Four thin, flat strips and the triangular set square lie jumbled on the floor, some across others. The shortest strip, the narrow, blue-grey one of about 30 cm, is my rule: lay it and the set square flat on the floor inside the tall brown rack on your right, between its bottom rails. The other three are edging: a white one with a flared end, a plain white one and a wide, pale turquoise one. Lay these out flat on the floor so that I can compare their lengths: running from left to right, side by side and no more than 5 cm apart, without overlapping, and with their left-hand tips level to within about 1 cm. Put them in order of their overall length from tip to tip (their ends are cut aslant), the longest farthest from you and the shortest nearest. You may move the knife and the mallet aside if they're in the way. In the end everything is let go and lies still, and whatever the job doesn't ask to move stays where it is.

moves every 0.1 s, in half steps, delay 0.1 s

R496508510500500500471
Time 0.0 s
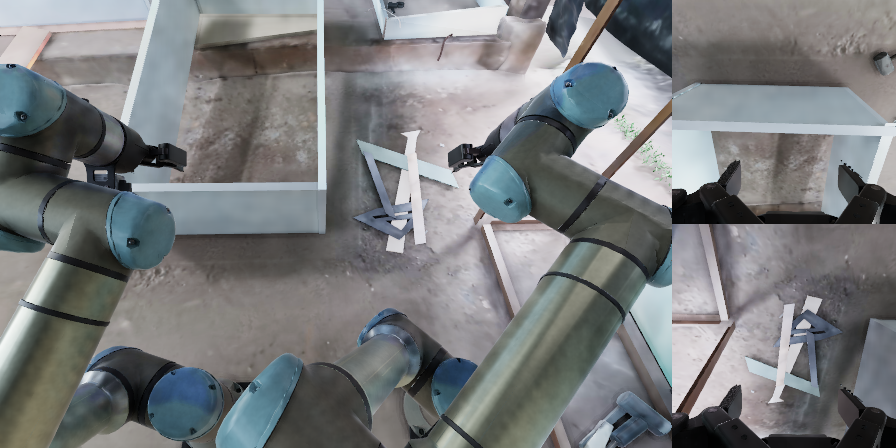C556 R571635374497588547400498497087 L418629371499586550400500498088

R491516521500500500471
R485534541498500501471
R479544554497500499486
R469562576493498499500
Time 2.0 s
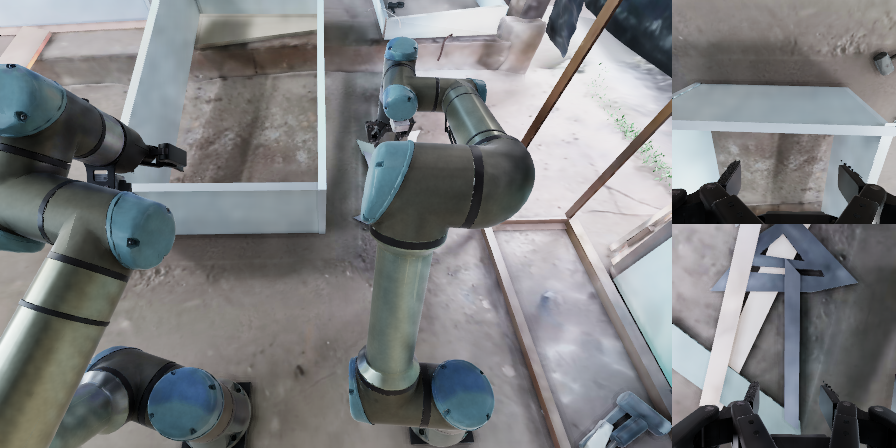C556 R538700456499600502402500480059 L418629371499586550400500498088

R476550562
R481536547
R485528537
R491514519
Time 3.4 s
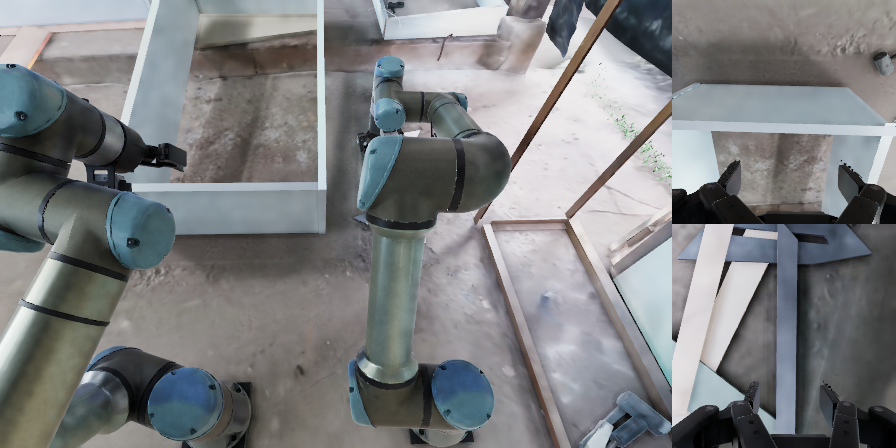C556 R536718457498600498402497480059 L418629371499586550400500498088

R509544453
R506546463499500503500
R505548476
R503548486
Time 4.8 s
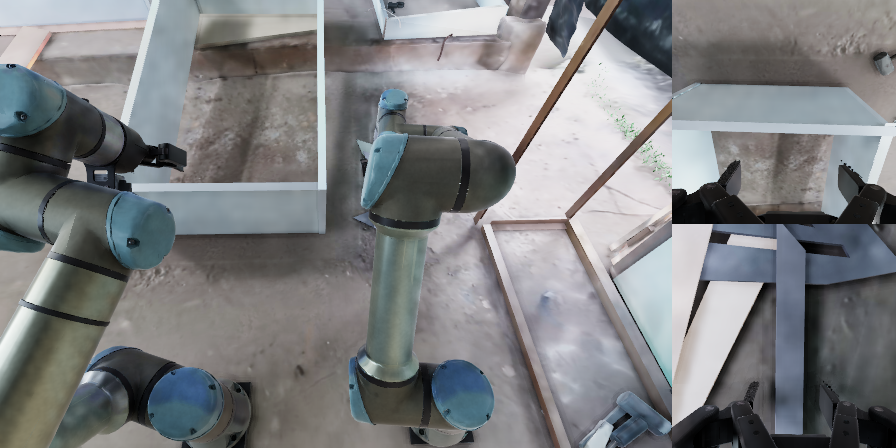C556 R537732448496600497402495480058 L418629371499586550400500498088

R500498500500500500460
R501498502502500499460
R500498500500500500472
R500496500500500500475
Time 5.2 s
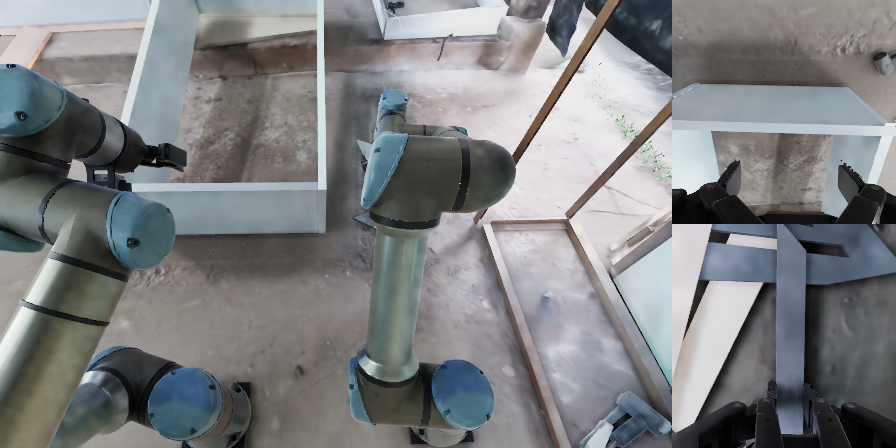C556 R537732448495600497402495480026 L418629371499586550400500498088

R500498500500500500475
R501498502500500500475
hold
hold
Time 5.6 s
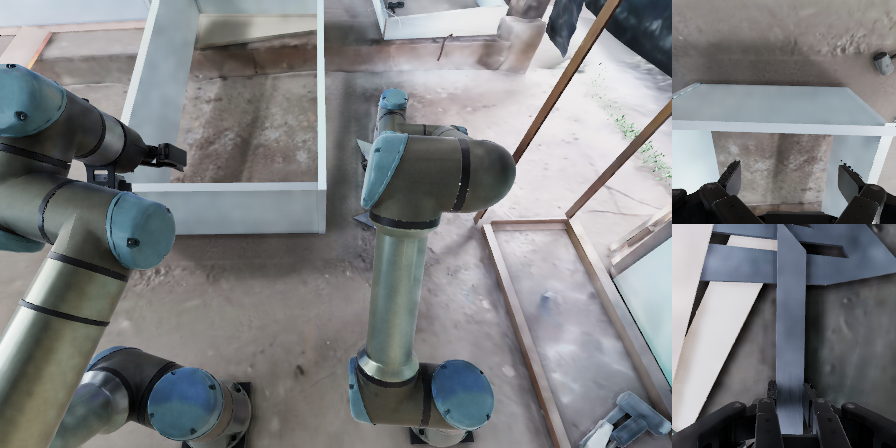C556 R537732449495600496402495480026 L418629371499586550400500498088

hold
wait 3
R499488498
R499472498
R506448493
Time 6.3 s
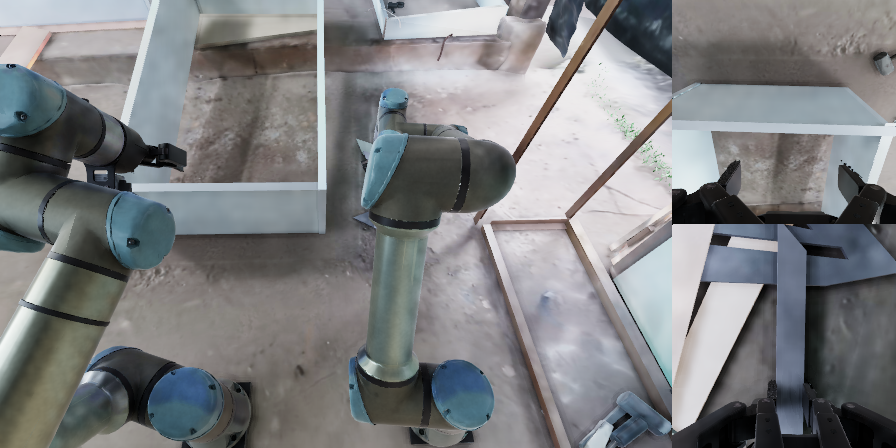C556 R537731448495600496402495480026 L418629371499586550400500498088

R511432489
R529432466
R541440448
R565454417
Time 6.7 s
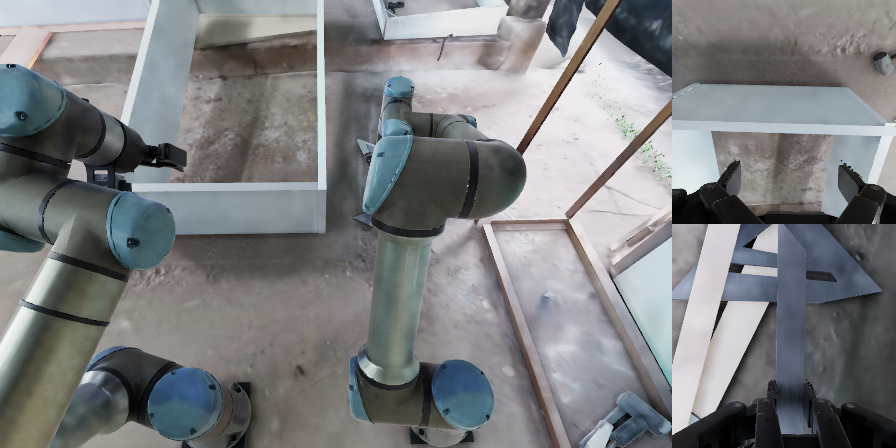C556 R542719443495600496402495480026 L418629371499586550400500498088

R577464403
R589480387
R593488385502500499490
R593494381
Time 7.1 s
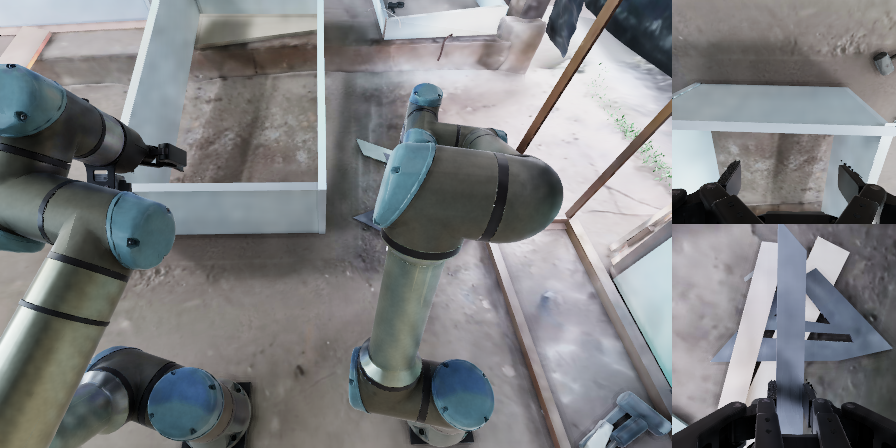C556 R559715421495600497402495480026 L418629371499586550400500498088

R593496381503500497490
R592498382
R591498380501502497490
R589498381502504499490
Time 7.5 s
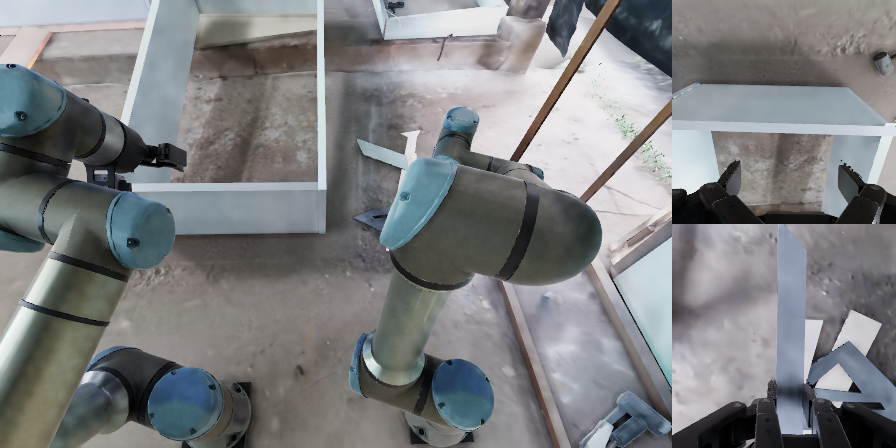C556 R574715403497600498402496480026 L418629371499586550400500498088

R588498379502506499490
R586498380502506499490
R584498380501508497490
R585500382501508497490
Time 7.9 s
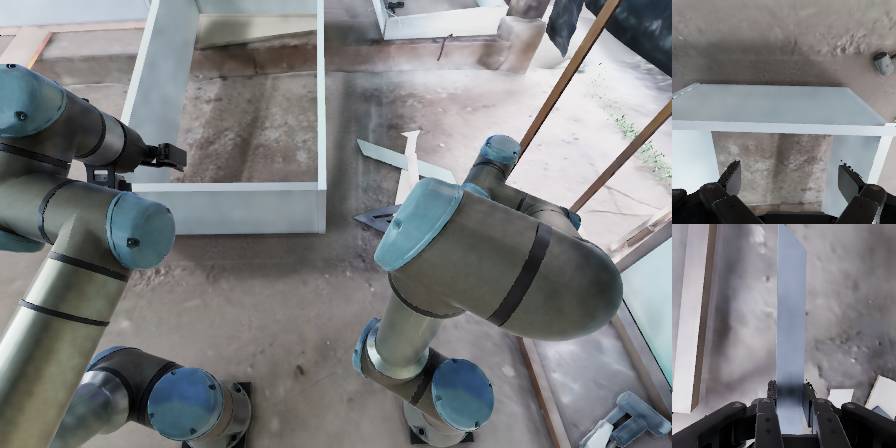C556 R590714381497600499401497484026 L418629371499586550400500498088

R587500386501506497490
R596498397500506500490
R603498405500506500490
R617498421500506500490
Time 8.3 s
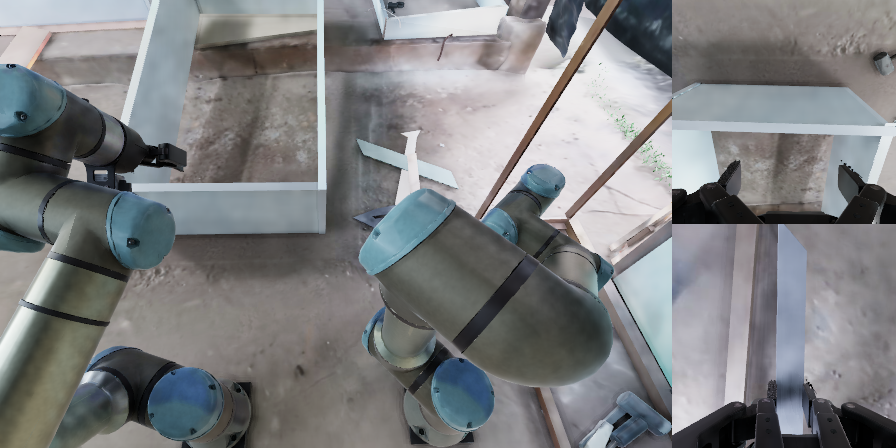C556 R607714361498600499401498488026 L418629371499586550400500498088

R624498429501506497490
R637496449501506497490
R644496460501508497490
R646498476501506497490
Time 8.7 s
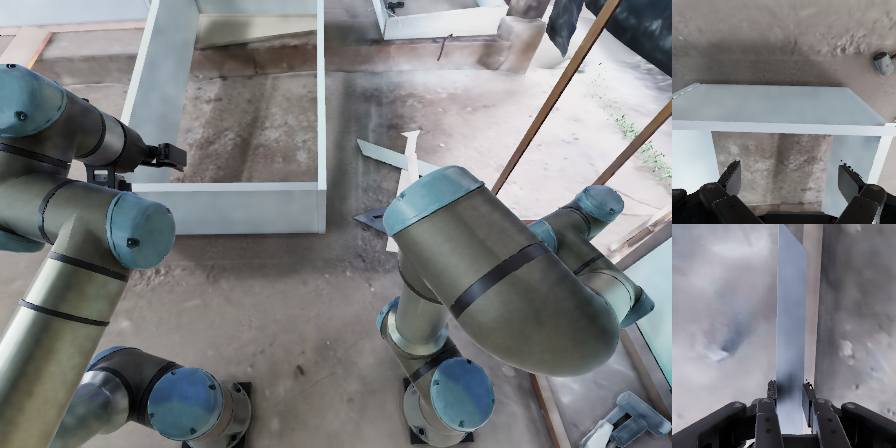C556 R631714351499600500400499492026 L418629371499586550400500498088

R645502483501506497490
R634510488
R622520490500504500490
R596534492
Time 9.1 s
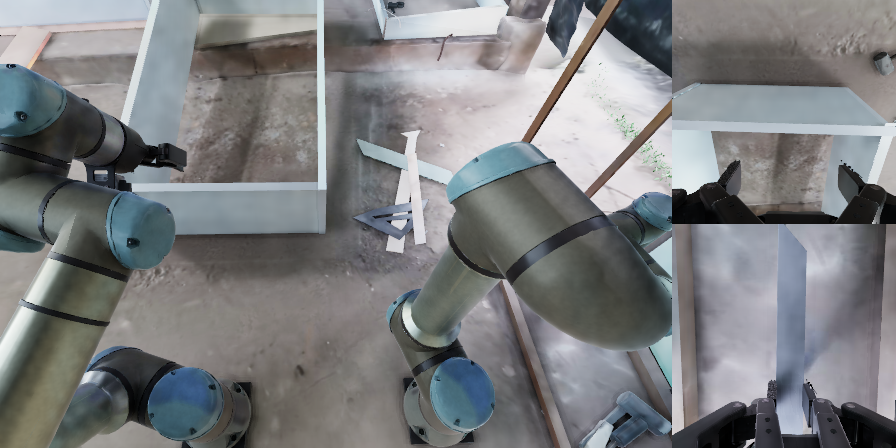C556 R655716348500600500400500495026 L418629371499586550400500498088

R582544494
R552554496
R535560496
R514554498
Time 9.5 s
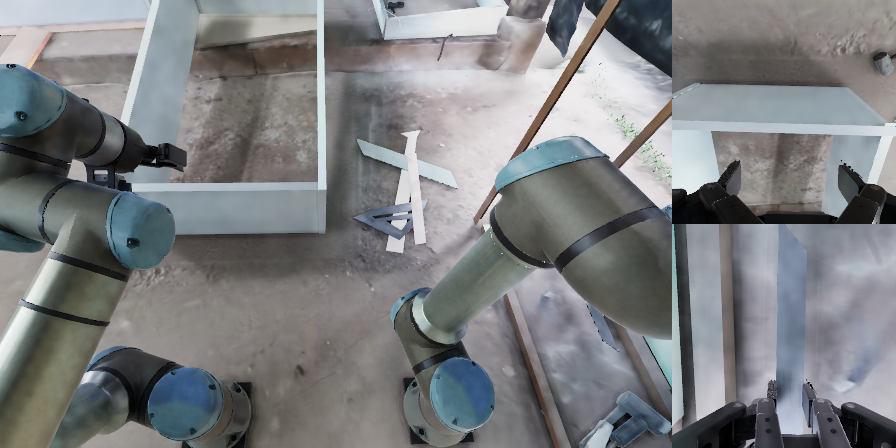C556 R667725347500600500400500496026 L418629371499586550400500498088

R504548498
R498530501
R498522501
R498510501
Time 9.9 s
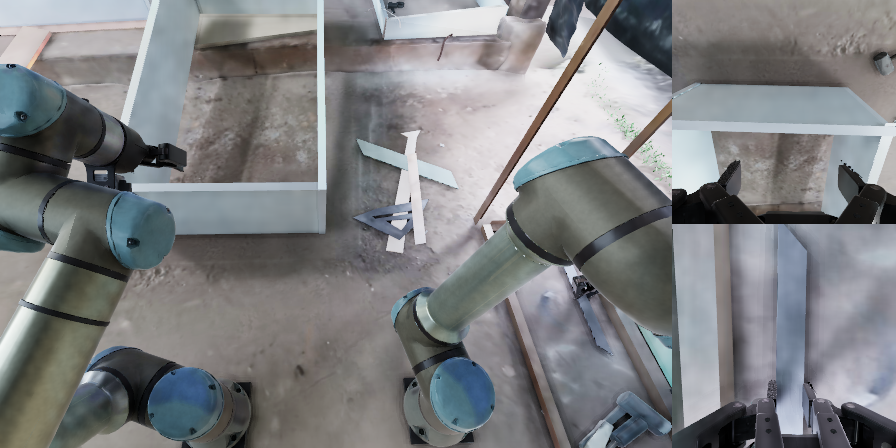C556 R668731347500600500400500496026 L418629371499586550400500498088

R498506501
hold
hold
R498498501500502500516
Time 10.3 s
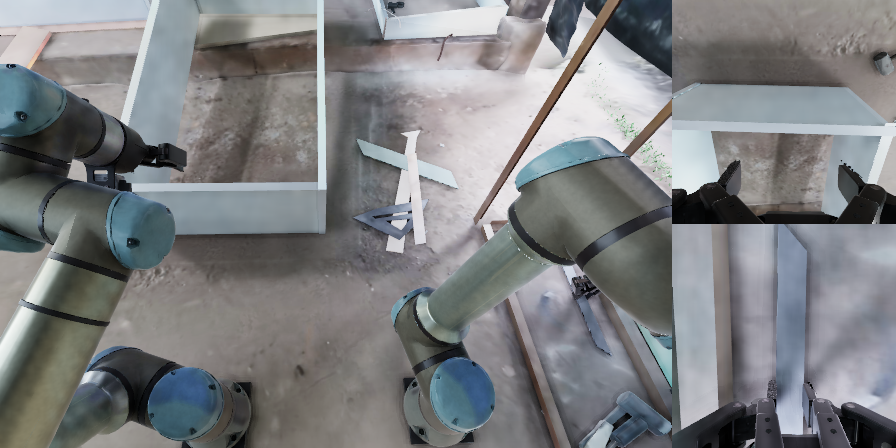C556 R668732347500600500400500496026 L418629371499586550400500498088

R498498501500502500516
R498484501500502500516
R500470500500500500511
R488448507
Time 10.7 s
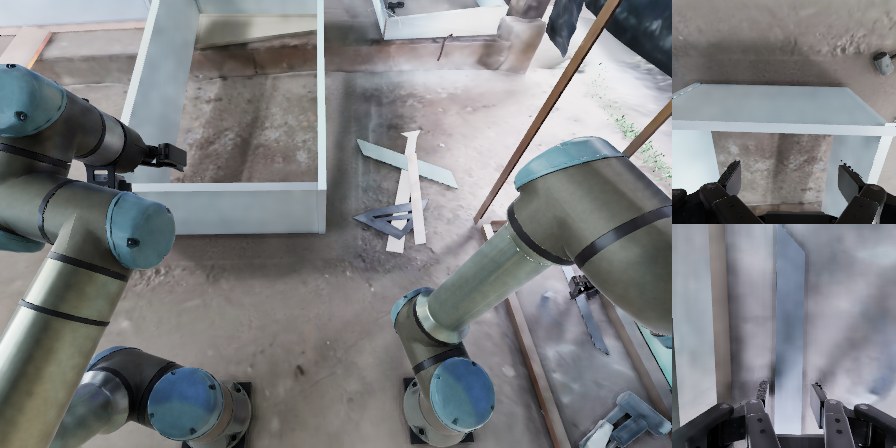C556 R667730347499600500400499497042 L418629371499586550400500498088

R478438514
R443436530
R422440541
R391452556
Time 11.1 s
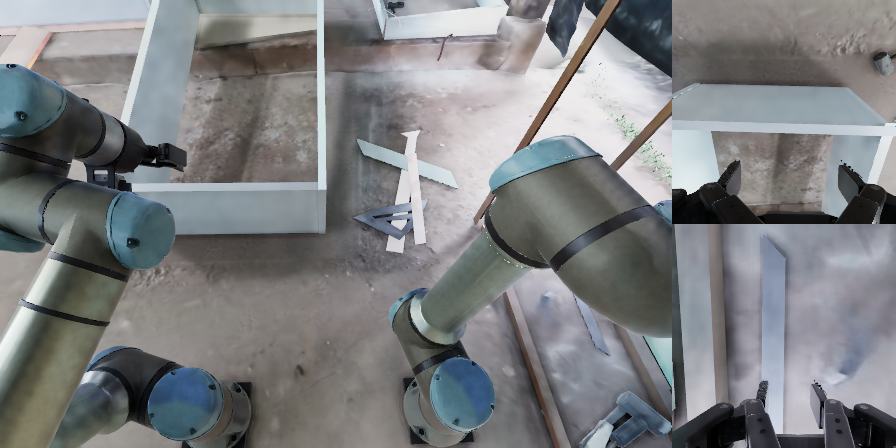C556 R659719351499600500400499497042 L418629371499586550400500498088

R379460563
R368472568
R367476566500504500500
R368482568
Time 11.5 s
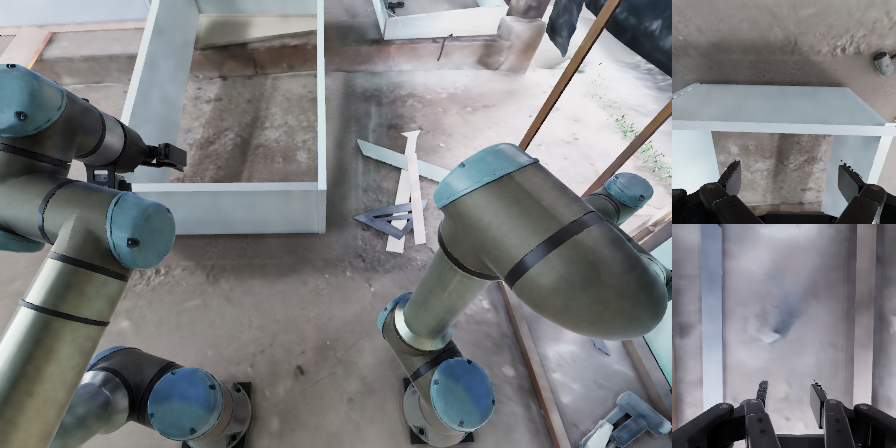C556 R636713363499600500400499497042 L418629371499586550400500498088

R370484567500506500500
R371486571
R374486572500506500500
R377488579
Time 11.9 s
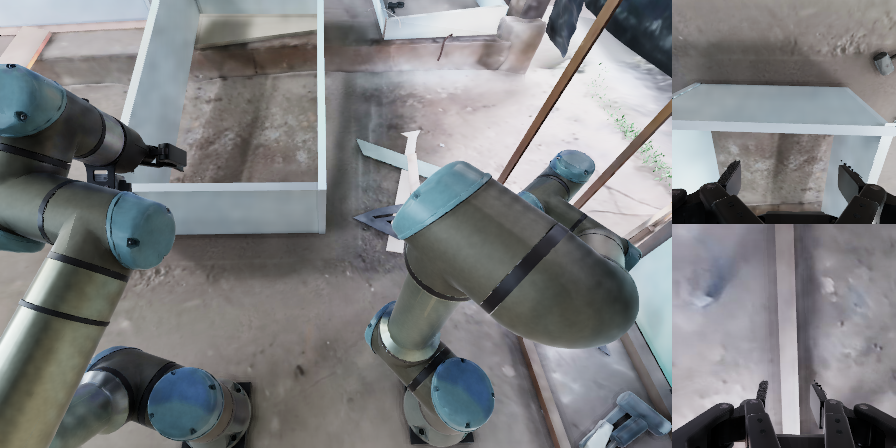C556 R612711376499600500400499500042 L418629371499586550400500498088

R381486584499506498500
R386490591
R389494598500506500500
R400494609
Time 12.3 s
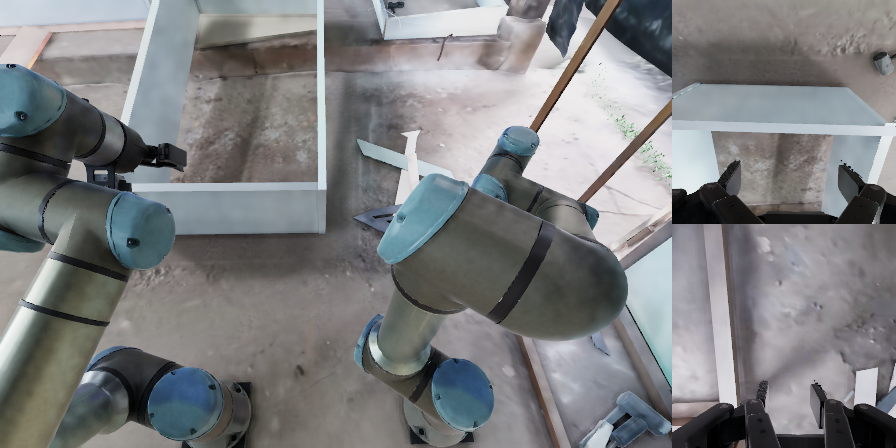C556 R591709392500600499400500503042 L418629371499586550400500498088

R406492617500506500500
R416488622
R423486621
R434484612
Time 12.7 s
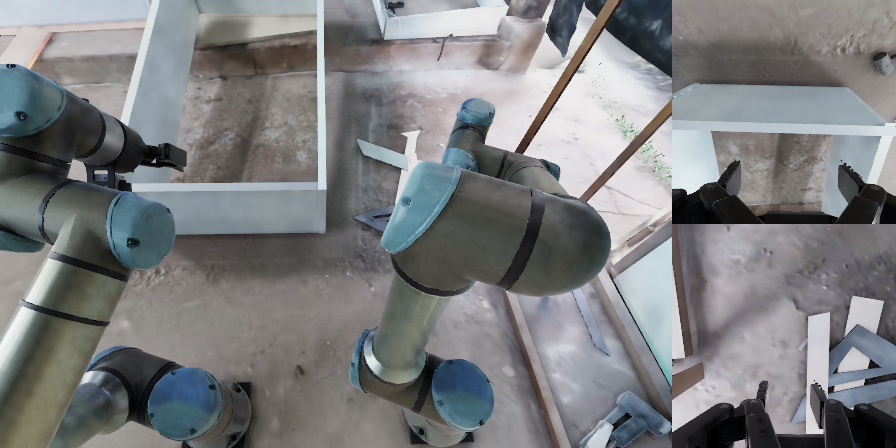C556 R575707414500600499400500505042 L418629371499586550400500498088

R442484604
R453486585
R462488574
R473490555
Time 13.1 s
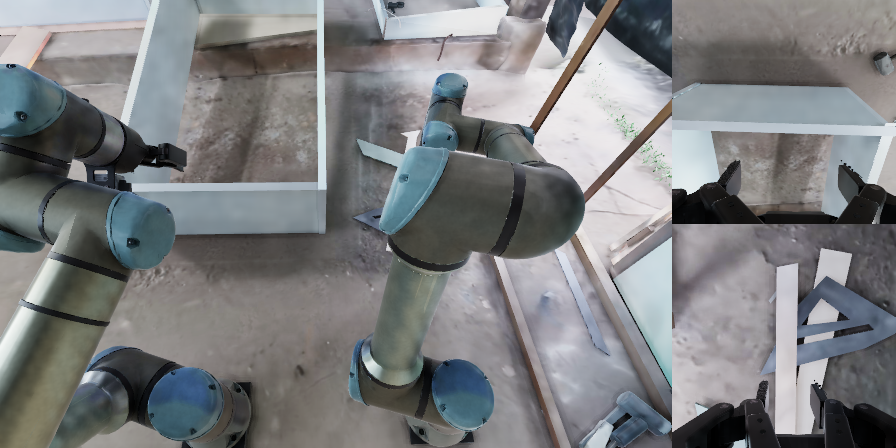C556 R565705430500600499400500505042 L418629371499586550400500498088

R480492545
R488496522
R496498510
hold
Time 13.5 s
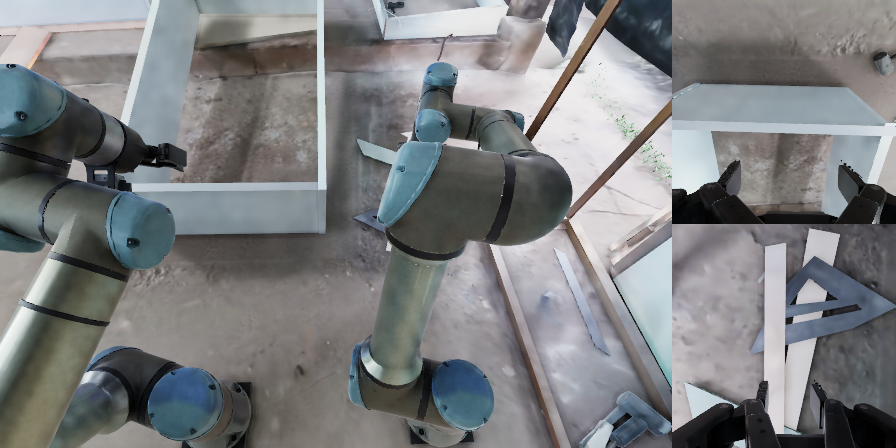C556 R562704435500600499400500505042 L418629371499586550400500498088

hold
hold
R506518504502500499531
R509536507502500499531
R517566510501500497531
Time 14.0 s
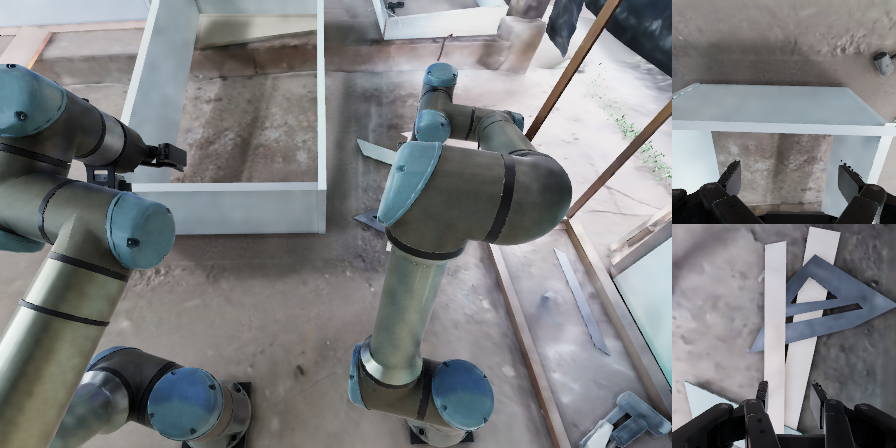C556 R563707436500600500400500505054 L418629371499586550400500498088

R521582513499500498519
R521590513499500498507
R517586510
R510574504
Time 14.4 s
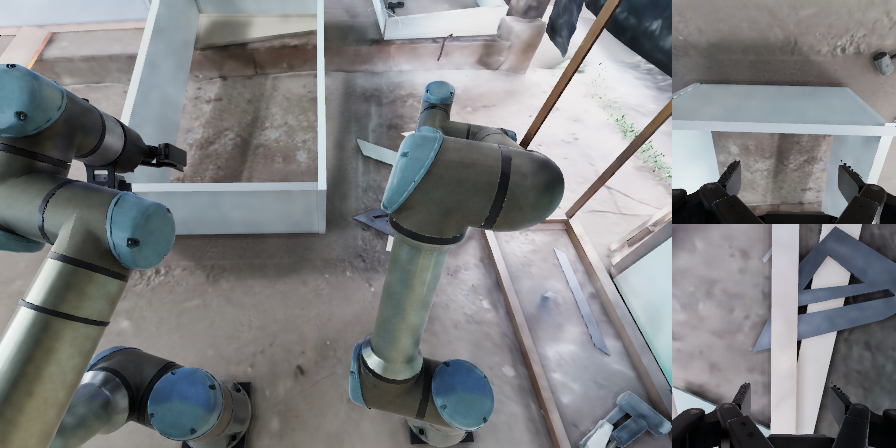C556 R566721439501600500400501505073 L418629371499586550400500498088

R505564502
R502546499
R502536499
R501518497
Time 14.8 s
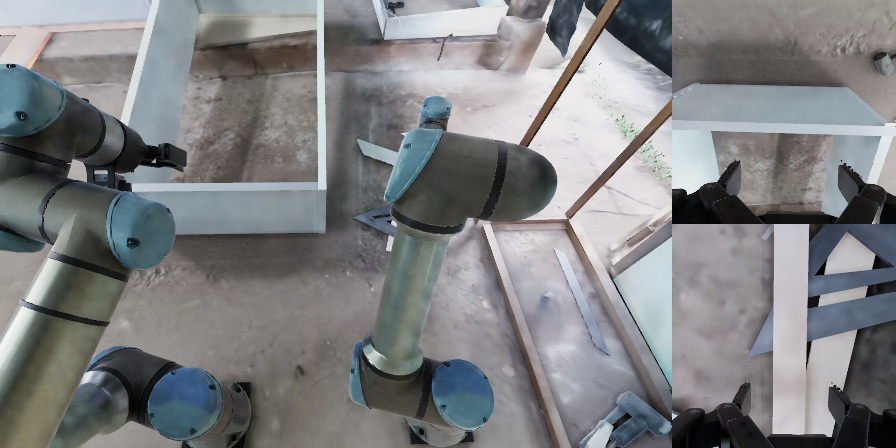C556 R567731439501600500400501505073 L418629371499586550400500498088

R499510498
hold
hold
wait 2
R500500500499500498460
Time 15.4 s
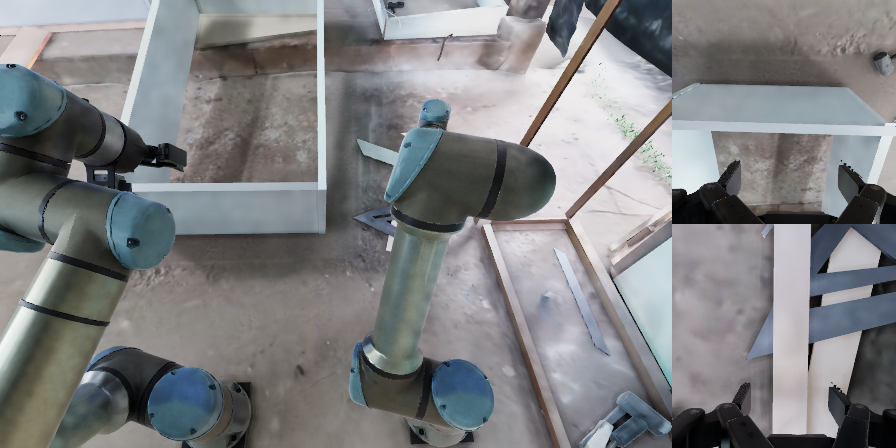C556 R567732439501600500400501505073 L418629371499586550400500498088

R500500500499502498460
R500500500499500498460
R501498502500500500460
R501498502500498500460
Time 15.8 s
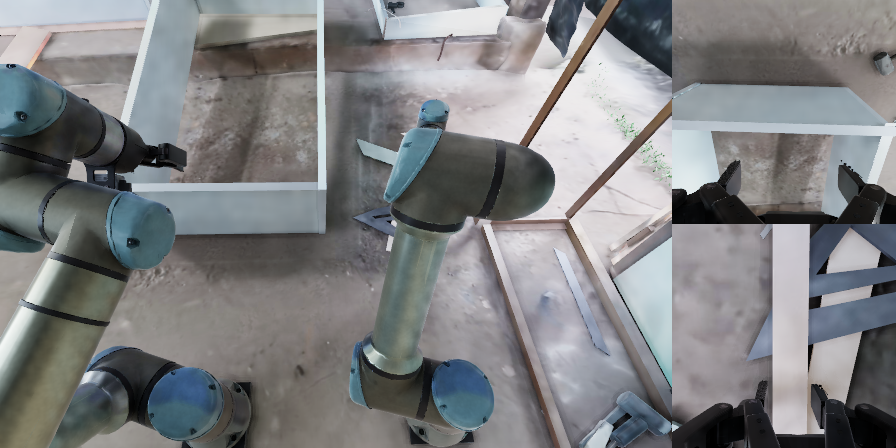C556 R567732439502600500400502505034 L418629371499586550400500498088

R501500502500500500467
R500500500500500500467
R500500500500500500467
hold
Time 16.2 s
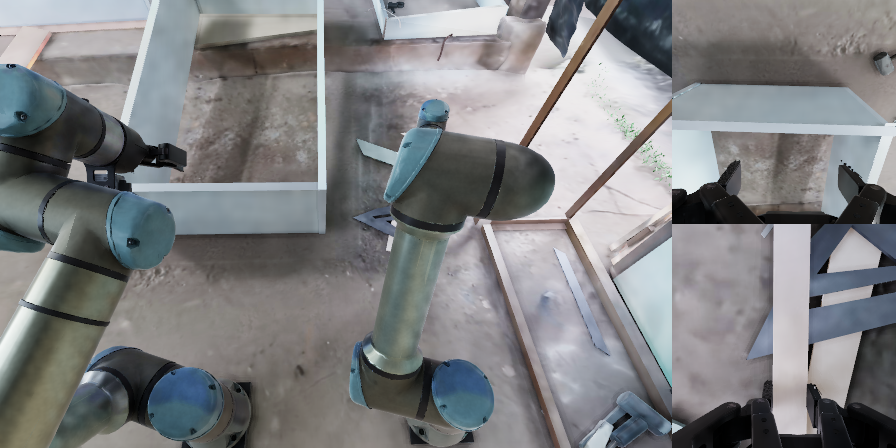C556 R567732439502600500400502505033 L418629371499586550400500498088

hold
R500484500
R500470500
R495450493
R489442485
R470440460502504499490
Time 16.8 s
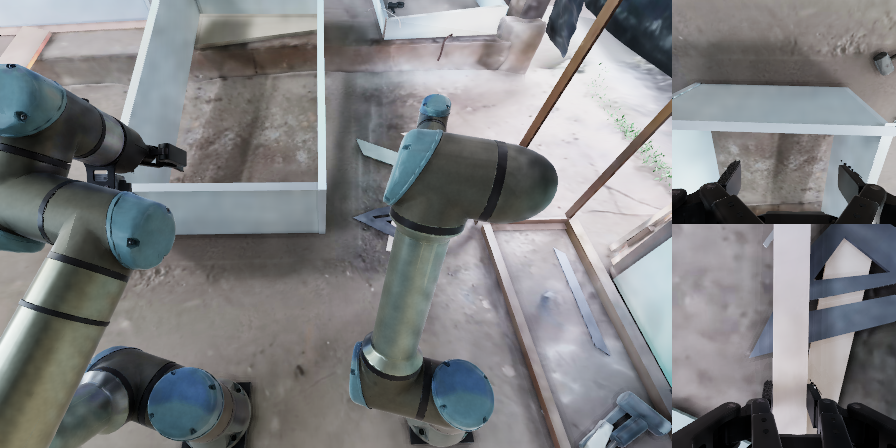C556 R567725438502600500400502505033 L418629371499586550400500498088

R456448440
R433462413500516500490
R424470400500524500490
R416484386500538500490
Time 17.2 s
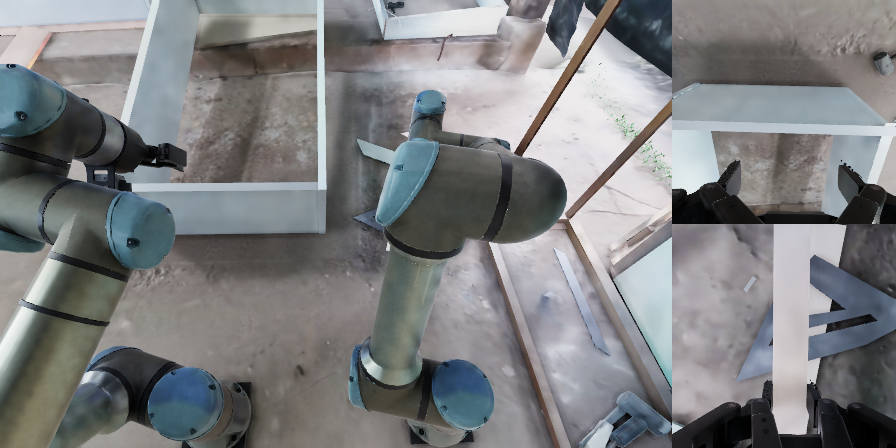C556 R554716422502600500401502516033 L418629371499586550400500498088

R416488388500542500490
R416498388501548502490
R414500388501550502490
R416504388501552502490
